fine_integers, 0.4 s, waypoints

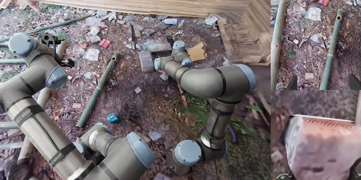R 584 -322 92, -6 -3 -100, 87 -49 -4, 79. L 376 335 469, 51 1 -86, -4 -100 -3, 87. Camera -196 -3 1070, 57 -3 -82, -3 -100 1
58353,-32227,9184,-26995,-15864,1042,7934,37566,33522,46935,-30064,673,-8276,8706

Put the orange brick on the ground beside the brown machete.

43013,-41697,11184,-26973,-15870,1006,3872,37566,33521,46938,-30063,673,-8277,8704
